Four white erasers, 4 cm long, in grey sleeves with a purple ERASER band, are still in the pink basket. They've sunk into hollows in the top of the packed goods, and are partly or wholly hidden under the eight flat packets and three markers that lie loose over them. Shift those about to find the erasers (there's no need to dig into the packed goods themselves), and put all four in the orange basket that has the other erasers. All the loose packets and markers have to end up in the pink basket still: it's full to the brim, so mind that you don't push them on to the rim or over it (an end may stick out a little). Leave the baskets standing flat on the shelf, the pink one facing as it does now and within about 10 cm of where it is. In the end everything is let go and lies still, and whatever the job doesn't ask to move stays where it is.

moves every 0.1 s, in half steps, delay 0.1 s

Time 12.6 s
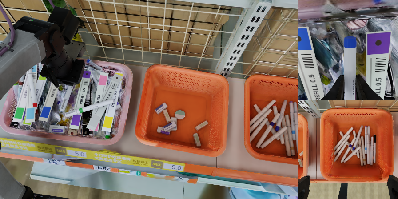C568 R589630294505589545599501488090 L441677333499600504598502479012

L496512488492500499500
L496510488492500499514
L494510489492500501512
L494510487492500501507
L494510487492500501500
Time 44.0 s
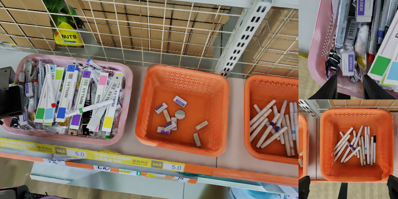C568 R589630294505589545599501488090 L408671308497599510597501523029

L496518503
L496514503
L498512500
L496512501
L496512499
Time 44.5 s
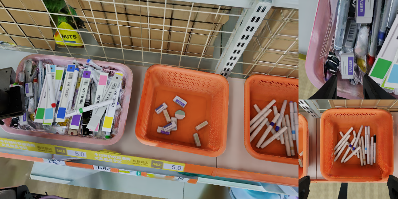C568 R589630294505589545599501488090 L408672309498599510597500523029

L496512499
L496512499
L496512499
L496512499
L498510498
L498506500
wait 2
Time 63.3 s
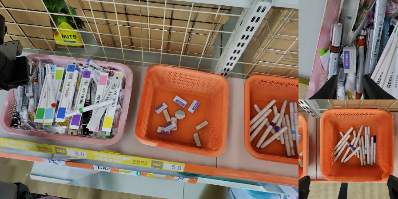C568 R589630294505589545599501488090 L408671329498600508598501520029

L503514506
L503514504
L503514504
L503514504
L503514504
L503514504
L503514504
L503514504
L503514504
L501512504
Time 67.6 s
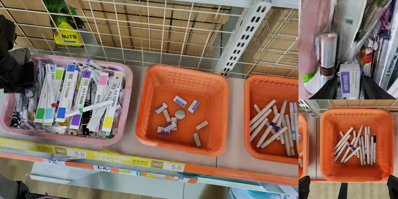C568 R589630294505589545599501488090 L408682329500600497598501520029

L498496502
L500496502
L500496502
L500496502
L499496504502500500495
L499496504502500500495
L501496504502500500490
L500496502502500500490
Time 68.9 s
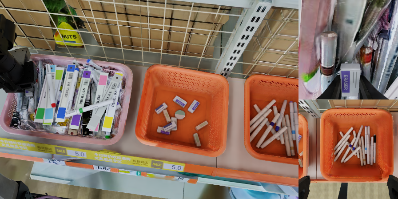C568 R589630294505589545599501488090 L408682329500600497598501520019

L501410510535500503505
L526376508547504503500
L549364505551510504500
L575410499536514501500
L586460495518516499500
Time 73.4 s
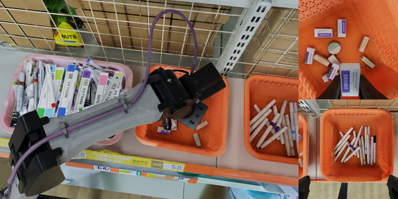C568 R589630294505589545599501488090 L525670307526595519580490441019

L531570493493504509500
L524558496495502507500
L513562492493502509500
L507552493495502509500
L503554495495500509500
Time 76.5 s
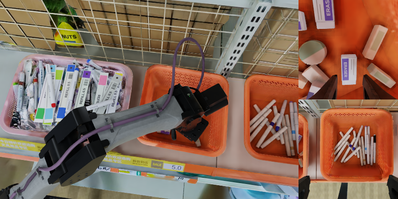C568 R589630294505589545599501488090 L527695304515599508578494438029

L498512502
L498512502
L498512502
L498512502
L498512502
L498512502
L498512502
L498510502
L498508502
L498508502
L498506502
L498506502
L498506502
L498506502
L498506502
L498506500
L498506500
L498506500
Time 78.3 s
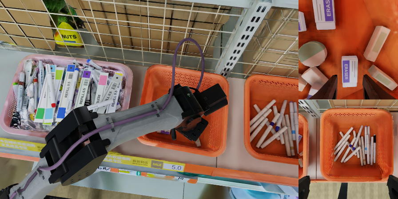C568 R589630294505589545599501488090 L527696304515599508578494438029

L498504502
L498504502
L498504500
hold
L500504500
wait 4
L507458505505500491500
L513412508509502482500
L516370510514500472500
L518328511519500465500
L516348510518500469500
L496354511516498471500
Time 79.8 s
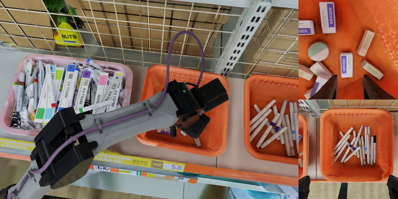C568 R589630294505589545599501488090 L528684305523597512578489438029

L477364511515494476500
L450382516511488482540
L430392521510482486540
L420412522507480491532
L412440523504478497512
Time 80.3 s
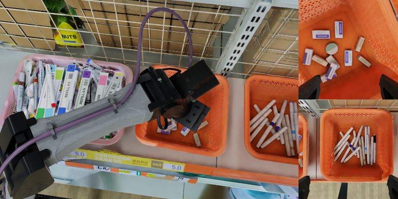C568 R589630294505589545599501488090 L522665308533593519579484441071

L408460522501476504506
L404468521501476506500
L402470519501474506500
L401468517501474506500
L401466517501474506500
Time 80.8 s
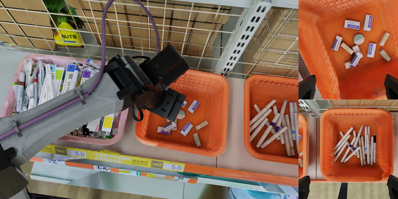C568 R589630294505589545599501488090 L505663313525595521588487453079

L403468515501474506500
L401472513499474506500
L399474511499476506500
L398474509499476506500
L400476507499476508500
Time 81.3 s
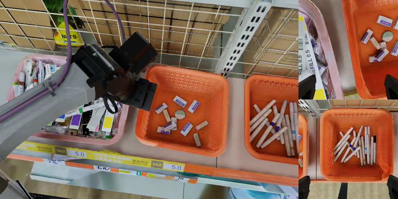C568 R589630294505589545599501488090 L486662317517596520595490469079

L402478505499476508500
L419500502494480511500
L437516499492484513500
L455524499490490514500
L465528497490492514500
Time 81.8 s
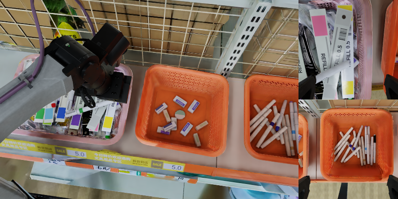C568 R589630294505589545599501488090 L471664319508598517598495482079

L469528499490494512500
L477526495493496507500
L485520496
L491516495498500500500
L498512498498502498500
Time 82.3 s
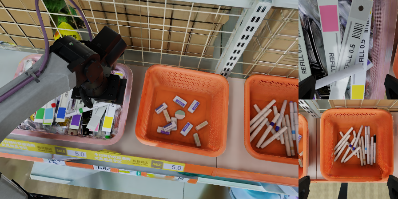C568 R589630294505589545599501488090 L467670319503599511599499485079

L498512500
L500514498499504496500
L499512496
L500504498
L502496502
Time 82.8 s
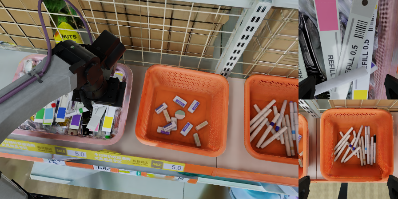C568 R589630294505589545599501488090 L467673318504600509599498484079

L500494502
L500494500
L498494500
L498494498
L498494498
L498494498
L498494498
L498494498
L498494498
L498494498
L498494498
L496502499498498500500
L492508499496498503500
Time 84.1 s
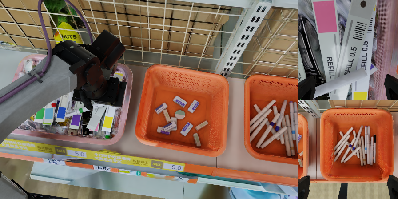C568 R589630294505589545599501488090 L467674319505599509599497484079

L491518497495498505500
L495524497493498505500
L497526496493500505500
L498528498491500505500
L498530498491500505500
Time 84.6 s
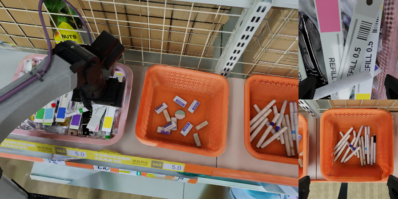C568 R589630294505589545599501488090 L466675319503600508599498485079

L500530498491500505500
L500526498493500505500
L502516500
L502506500498500502500
L502504500
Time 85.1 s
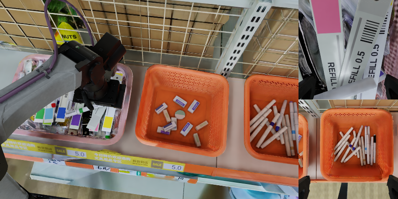C568 R589630294505589545599501488090 L466678318501600504599499485079

L502504500
L502504500
L502504500
L502504500
L500504500
L500504502
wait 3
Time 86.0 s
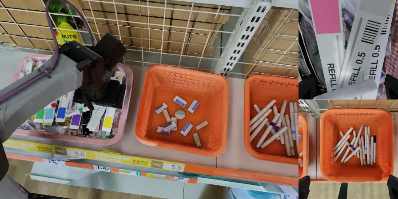C568 R589630294505589545599501488090 L465679318501600504599500485079

hold
L500500502
L500502502
L500502502500500500495
L500500502500500500495
L500500502500500500494
L500500502500500500494
L502498502500500500494
L502498502500500500494
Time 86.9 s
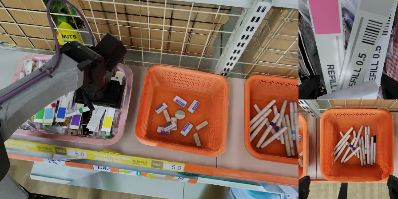C568 R589630294505589545599501488090 L465679318501600503599500485070

L502498502500500500494
L500498500500500500494
L500498500500500500494
L500498500500500500494
L500498500500500500494
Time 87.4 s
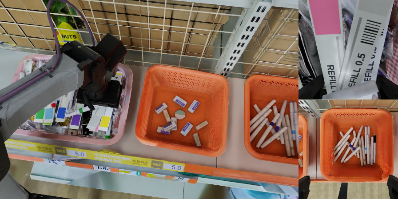C568 R589630294505589545599501488090 L465680318500600503599500485059

L500498500500500500494
L502498500500500500494
L502498500500500500494
L500500500500500500494
L500498500500500500495
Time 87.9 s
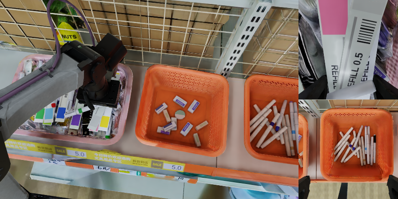C568 R589630294505589545599501488090 L465679319500600503599500485051

L500500500500500500495
L485498496496500503507
L471498492490500503500
L460498492488500504500
L454498491486500504500
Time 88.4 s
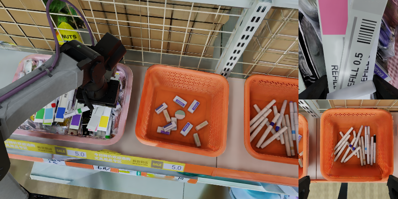C568 R589630294505589545599501488090 L464679319500600502599500484051

L454500487486502504500
L453500483484502502500
L465496481486502502500
L472492478490500501500
L482492476492502501514
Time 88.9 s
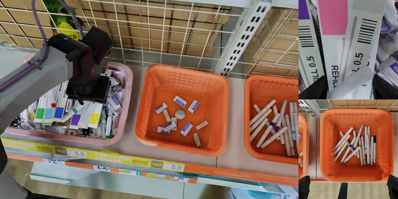C568 R589630294505589545599501488090 L458679320500600499599500484051

L487492478492500501506
L489492481
L492492487
L495492491
L495492493
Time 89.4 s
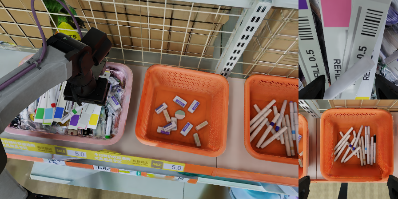C568 R589630294505589545599501488090 L457679318498600496599501484058

L495492495
L499448496515500492500
L502406500530498483500
L514404500532482483495
L526424500524466484495
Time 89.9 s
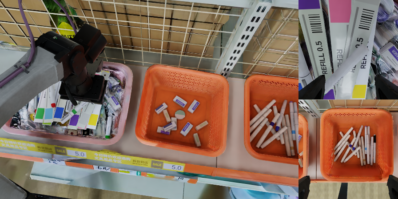C568 R589630294505589545599501488090 L456671318503600504599498485056

L537470503507452491494
L546494509499444494494
L546502513497440494494
L545506514497436496494
L543510514498436498494
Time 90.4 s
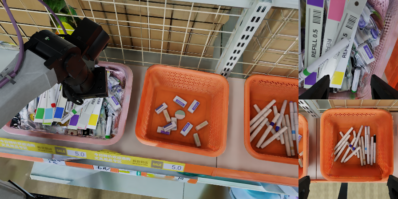C568 R589630294505589545599501488090 L463663318508599510599491511046

L545510514498434498494
L541522514496438501494
L534530513495446505494
L526536512493454507494
L518526509497468507494
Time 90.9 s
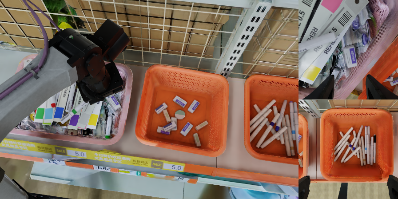C568 R589630294505589545599501488090 L470666319505599509589491544035

L509524509498480502495
L505520507500490500500
L505526507
L507532503498498500500
L506534501
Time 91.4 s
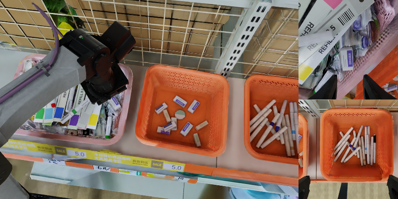C568 R589630294505589545599501488090 L472668320504600507585493552029

L509534503496500499500
L509532503
L507528503
L505526503
L503524504
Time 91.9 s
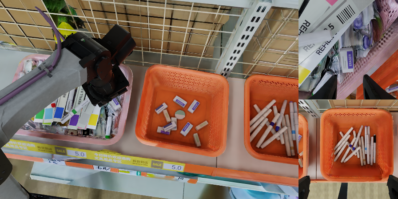C568 R589630294505589545599501488090 L472670319505600506585492552029

L503522504
L503522504
L503522504
L503522504
L503522504
L503522504
L503522504
L500518502
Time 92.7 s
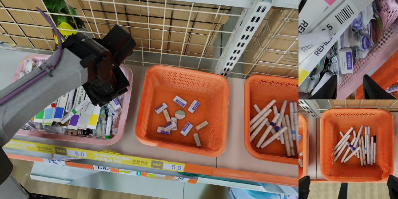C568 R589630294505589545599501488090 L473671320505600506585492552029

L500510500
hold
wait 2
L498512500498500502500
L498522500494500503500
L496532499491500505500
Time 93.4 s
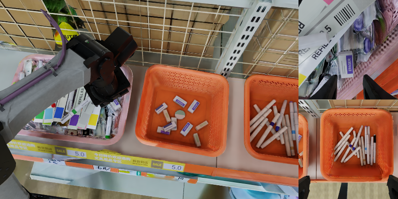C568 R589630294505589545599501488090 L473674320504600505585494552029

L496534499491498507500
L498526498493500505500
L498520498495500505500
L498516498
L498518498495500505500
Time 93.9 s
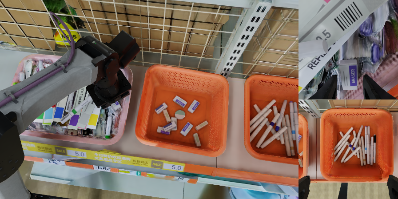C568 R589630294505589545599501488090 L472679320501600500585499553029

L498520498495500505500
L498510498
L498498500500500500500
L500492502
L498492502
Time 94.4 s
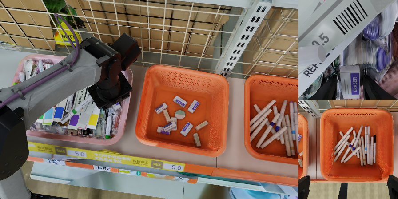C568 R589630294505589545599501488090 L472682319499600498585502553029

L500492500
L500492502
L500492502
L500492500
L498492500
L500492502
L498492502
L498492500
L500492500
L500492500
L500492500
L498492500502500500495
L498492502502500500495
L498492500502500500490
L500492500502500500490
L500492500502500500490
L498492500502500500490
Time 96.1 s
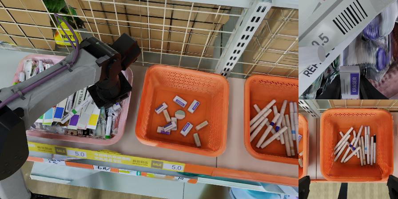C568 R589630294505589545599501488090 L472682319499600498585502553019

L498492500502500500495
L498492500502500500495
L501448504513500490495
L503404506526500482505
L524376509533510477500
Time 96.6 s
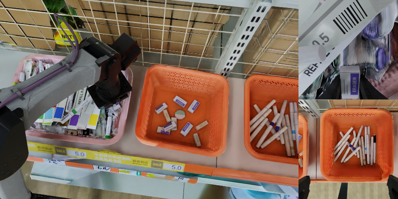C568 R589630294505589545599501488090 L472680319500600499585500553019

L544368510537518474500
L569410512530530483500
L587450511523538490500
L572476509516532498500
L575492513514532500500
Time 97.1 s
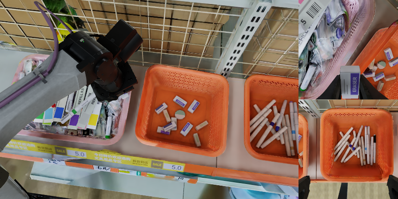C568 R589630294505589545599501488090 L482662320515598515590480540019

L579496516514534502500
L573492517514532500500
L581490516516534500500
L583488516518536499500
L573490515518532499500
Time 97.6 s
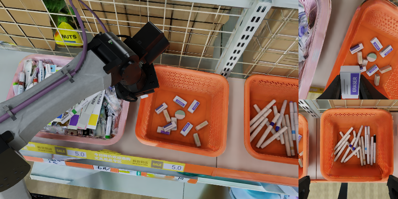C568 R589630294505589545599501488090 L495663321518597517596479520019

L581496512516534500500
L585500512518536499500
L579498514516532500500
L578514508514534502500
L578524508512534502500
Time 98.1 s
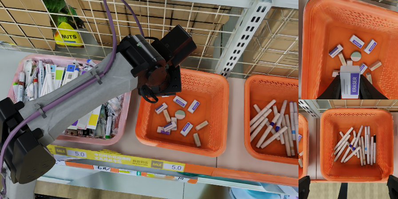C568 R589630294505589545599501488090 L510663322522596520598478498019

L576532509513532504500
L564552507507528507500
L552564506503522510500
L541570506502518512500
L529574506500512512500
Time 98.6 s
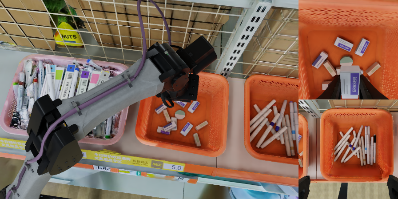C568 R589630294505589545599501488090 L521674322520596517597483482019

L516568502498508512500
L510558499498506510500
L508544501499504508500
L509534503501504506500
L510520502
